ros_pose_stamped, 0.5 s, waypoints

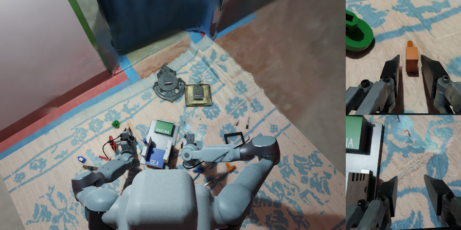R 368 -115 170, 39 -3 -92, -8 -100 0, 36. L 509 305 23, 86 13 -50, 16 -99 1, 27. Camera 48 -24 1555, 35 0 -94, 0 -100 0
right_pose: {position: {x: 0.3684, y: -0.1152, z: 0.1696}, orientation: {x: 0.979, y: -0.040, z: 0.198, w: 0.006}}
right_gripper: {position: 0.0360}
left_pose: {position: {x: 0.5093, y: 0.3052, z: 0.0233}, orientation: {x: -0.862, y: -0.070, z: -0.500, w: 0.038}}
left_gripper: {position: 0.0271}

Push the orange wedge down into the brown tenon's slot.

right_pose: {position: {x: 0.3692, y: -0.1160, z: 0.1700}, orientation: {x: 0.980, y: -0.044, z: 0.194, w: 0.006}}
right_gripper: {position: 0.0363}
left_pose: {position: {x: 0.5133, y: 0.3072, z: 0.0193}, orientation: {x: -0.863, y: -0.074, z: -0.498, w: 0.035}}
left_gripper: {position: 0.0000}
